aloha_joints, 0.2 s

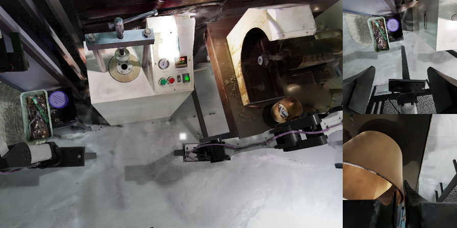R joints -76 129 108 -69 -9 4, 119 -691 46, 14 4 -99, -98 -16 -15, 7. L joints 12 86 110 -87 5 9, 278 360 300, 47 1 -88, 4 -100 1, 87. Camera 1 -7 1027, 16 -14 -98, -4 -99 14
[0.211, 1.504, 1.921, -1.510, 0.090, 0.152, 1.00, -1.335, 2.253, 1.883, -1.209, -0.150, 0.069, 0.08]

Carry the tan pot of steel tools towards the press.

[0.211, 1.504, 1.921, -1.510, 0.090, 0.152, 1.00, -1.344, 2.208, 1.903, -1.271, -0.166, 0.052, 0.00]
